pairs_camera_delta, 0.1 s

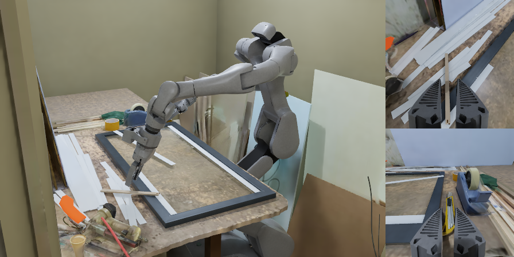R -178 -51 2427, -75 64 -17, -45 -31 84, 38. L -239 201 1613, -37 82 43, 33 -32 89, 49. Camera 816, 0 -94 -34

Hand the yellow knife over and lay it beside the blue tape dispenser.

R: position x=+0 y=+5 z=+4 rotation rx=+0.1 ry=+0.0 rz=-0.2 grip=-5 | L: position x=-2 y=+3 z=-2 rotation rx=-0.2 ry=-0.7 rz=-0.2 grip=-1
